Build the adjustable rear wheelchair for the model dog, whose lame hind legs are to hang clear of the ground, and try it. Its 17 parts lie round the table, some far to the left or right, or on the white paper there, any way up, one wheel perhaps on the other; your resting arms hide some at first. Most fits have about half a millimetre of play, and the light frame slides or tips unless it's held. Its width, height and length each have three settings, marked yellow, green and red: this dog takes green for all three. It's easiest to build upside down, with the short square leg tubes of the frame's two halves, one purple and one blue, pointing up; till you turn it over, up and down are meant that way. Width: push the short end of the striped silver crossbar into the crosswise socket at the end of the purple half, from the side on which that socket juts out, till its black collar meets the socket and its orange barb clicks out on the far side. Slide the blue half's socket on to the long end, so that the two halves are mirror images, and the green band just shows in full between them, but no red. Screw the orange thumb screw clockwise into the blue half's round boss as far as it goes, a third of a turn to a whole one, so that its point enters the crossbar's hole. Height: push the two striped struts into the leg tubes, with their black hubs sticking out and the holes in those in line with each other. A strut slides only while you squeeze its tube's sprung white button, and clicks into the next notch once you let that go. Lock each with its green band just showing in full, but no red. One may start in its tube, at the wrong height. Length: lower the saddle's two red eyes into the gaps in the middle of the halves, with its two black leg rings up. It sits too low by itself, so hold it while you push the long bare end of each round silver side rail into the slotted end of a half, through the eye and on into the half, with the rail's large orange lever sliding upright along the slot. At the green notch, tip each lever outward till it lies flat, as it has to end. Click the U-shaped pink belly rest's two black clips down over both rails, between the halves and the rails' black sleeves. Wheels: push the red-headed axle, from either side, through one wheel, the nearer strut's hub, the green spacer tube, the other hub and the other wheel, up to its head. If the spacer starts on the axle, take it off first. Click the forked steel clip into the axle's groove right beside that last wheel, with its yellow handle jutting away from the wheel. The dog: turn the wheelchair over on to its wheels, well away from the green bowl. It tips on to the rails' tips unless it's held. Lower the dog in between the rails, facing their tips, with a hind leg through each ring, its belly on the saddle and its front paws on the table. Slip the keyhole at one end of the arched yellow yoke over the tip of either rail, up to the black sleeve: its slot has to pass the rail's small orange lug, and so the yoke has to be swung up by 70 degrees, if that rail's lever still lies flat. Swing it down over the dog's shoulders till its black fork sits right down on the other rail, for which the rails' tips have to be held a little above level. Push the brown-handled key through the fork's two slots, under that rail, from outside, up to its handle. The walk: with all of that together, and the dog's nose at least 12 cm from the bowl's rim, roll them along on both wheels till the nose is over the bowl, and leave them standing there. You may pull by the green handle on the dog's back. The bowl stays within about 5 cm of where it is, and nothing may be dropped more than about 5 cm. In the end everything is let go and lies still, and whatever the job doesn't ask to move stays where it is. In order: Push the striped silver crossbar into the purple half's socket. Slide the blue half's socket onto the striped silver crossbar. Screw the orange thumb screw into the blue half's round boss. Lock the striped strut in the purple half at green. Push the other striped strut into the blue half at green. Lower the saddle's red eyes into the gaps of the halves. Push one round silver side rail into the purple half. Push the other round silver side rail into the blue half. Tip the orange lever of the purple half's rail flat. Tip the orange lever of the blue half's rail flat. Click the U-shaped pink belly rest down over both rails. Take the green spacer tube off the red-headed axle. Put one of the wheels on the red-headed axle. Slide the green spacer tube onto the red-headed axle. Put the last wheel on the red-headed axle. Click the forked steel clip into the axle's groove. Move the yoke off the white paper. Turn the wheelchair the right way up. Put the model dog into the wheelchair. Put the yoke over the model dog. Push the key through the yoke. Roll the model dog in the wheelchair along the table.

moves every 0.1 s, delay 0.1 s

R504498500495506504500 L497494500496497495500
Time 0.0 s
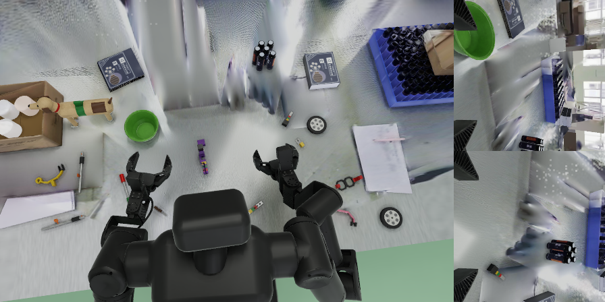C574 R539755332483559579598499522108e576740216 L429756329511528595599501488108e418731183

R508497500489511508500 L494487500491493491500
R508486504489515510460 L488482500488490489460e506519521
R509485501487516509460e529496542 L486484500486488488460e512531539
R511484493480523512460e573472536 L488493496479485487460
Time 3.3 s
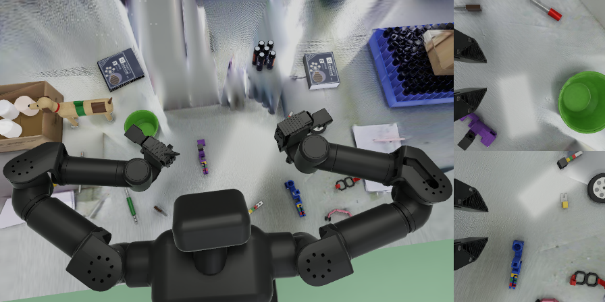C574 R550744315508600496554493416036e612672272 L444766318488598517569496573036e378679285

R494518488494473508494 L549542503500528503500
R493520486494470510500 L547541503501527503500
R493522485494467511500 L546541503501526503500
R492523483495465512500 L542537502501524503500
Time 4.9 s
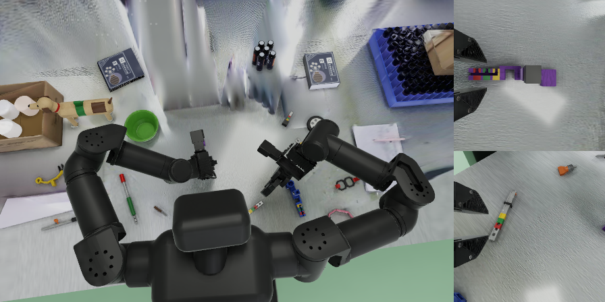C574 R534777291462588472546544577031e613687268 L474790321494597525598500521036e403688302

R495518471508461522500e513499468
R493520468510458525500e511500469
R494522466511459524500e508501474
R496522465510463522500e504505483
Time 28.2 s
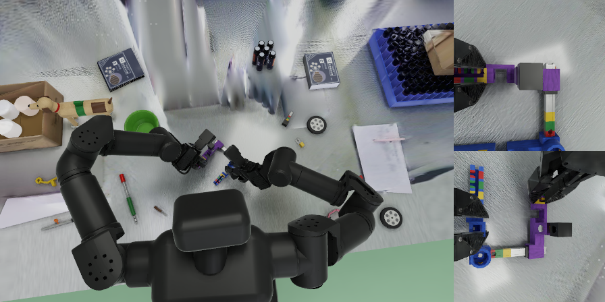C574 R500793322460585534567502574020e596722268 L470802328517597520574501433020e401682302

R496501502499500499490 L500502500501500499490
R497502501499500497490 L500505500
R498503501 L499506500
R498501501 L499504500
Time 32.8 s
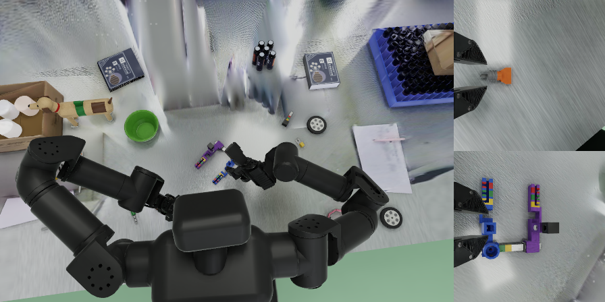C574 R503782319463587533568501573031e599718270 L457795270529595488457502410031e382672289

L504524496499499499500
L505520496
L505518495
L504511496
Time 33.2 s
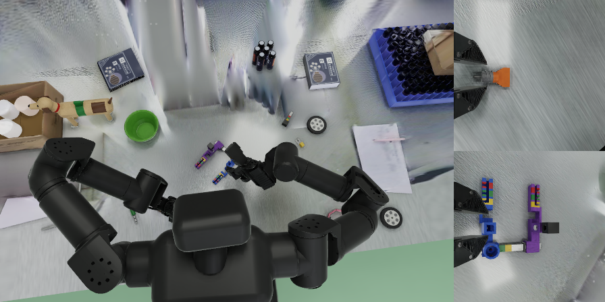C574 R503782319463587533568501573031e599718270 L459803269530594487458502409031e385679291

L502507498
L501503500500500500469
L501501499500501500469
L501501499500501500479
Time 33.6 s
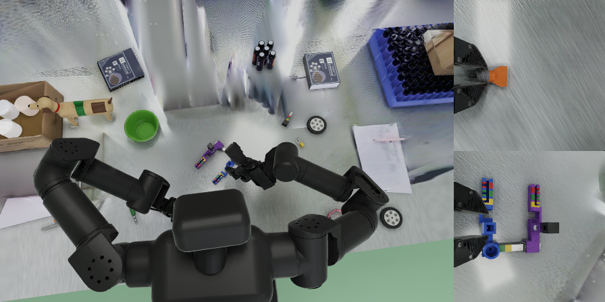C574 R503782319463587533568501573031e599718270 L459804269530594487457502410020e386681292

L500501499500500500482
L500501499500500500482
L500501499500500500482
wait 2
L499490499
L499480499
L499470502
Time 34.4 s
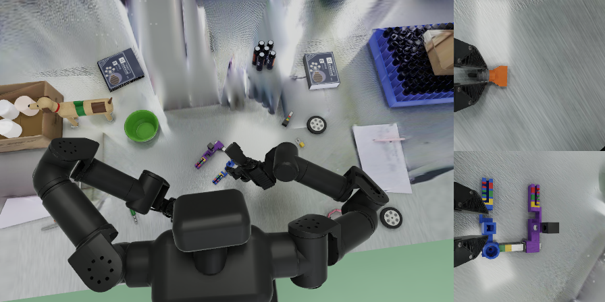C574 R503782319463587533568501573031e599718270 L459801268530594487457501410020e384678291

L498466503e484476486
L499478504e488486489
L501492504
hold
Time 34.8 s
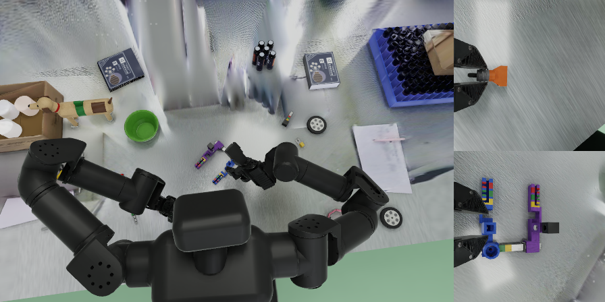C574 R503782319463587533568501573031e599718270 L459792269530594487457502410020e381672288

hold
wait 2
R501494508498503506496 L504495519501497496490
R502487517495507512500 L507490539503494492490
R503480527490511519500 L509487555505492489490
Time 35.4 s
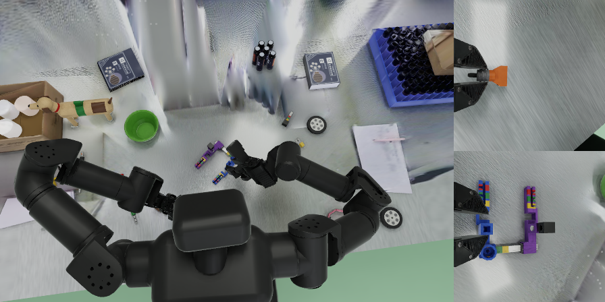C574 R503779322456584532570510570029e601716269 L460790276536593490460505408020e378671285

R499475529486512525500 L513485557504492487490
R499472535483513526500 L514483560504491486490
R497472534480512526500 L515482563504491485490e487513484
R496470535479511525500 L516482562503492484490e492518490
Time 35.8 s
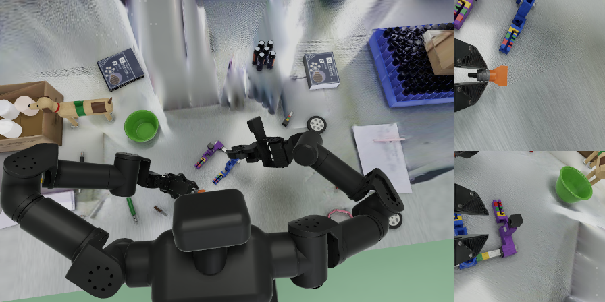C574 R501768334431569521568553550028e604712268 L467783299555583499473517405020e373672279

R494469533479509525500 L517483561502492484490
R494474526482506520500e483509518 L517483560502492484490
R494479518484503516500e483509518 L517483560502492484490
R494487509492501510500 L516485557501493484490
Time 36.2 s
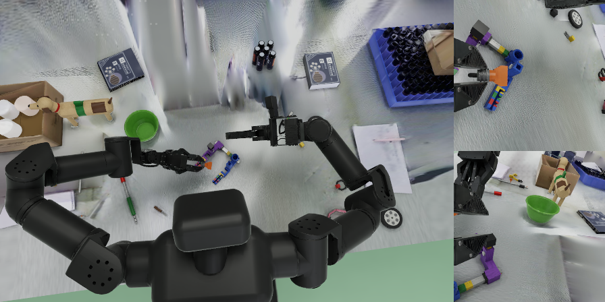C574 R499757343414550510551582525028e600714273 L475775324574567509489524404020e373679279

R498496505498501502500 L516485555501494485490e511526511
R497499500 L515485549501494486490e511527509
R497499500 L516483544500494485490
R498500499 L509492523500497492490
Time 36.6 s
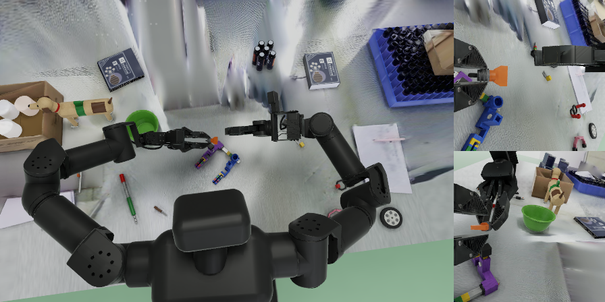C574 R499756345413549510550584524028e598714275 L481767344585549516503526403020e377686283

R498500498 L502500507
R498500498
R498501498
R498501499
R498501499
R498501499
R498500498
R498500498
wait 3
R487509501501499501500
R474517503
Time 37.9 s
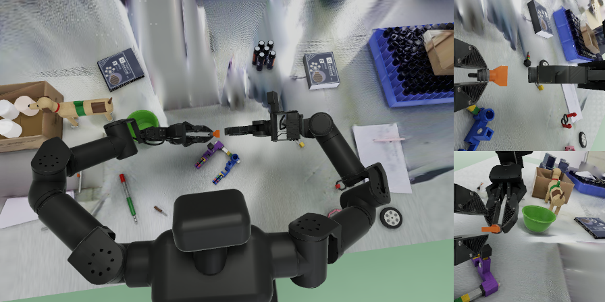C574 R497757345413548511549583525028e597715276 L482767346586548517504526404020e379688284

R479512500
R484509501
R483511504
R485508501
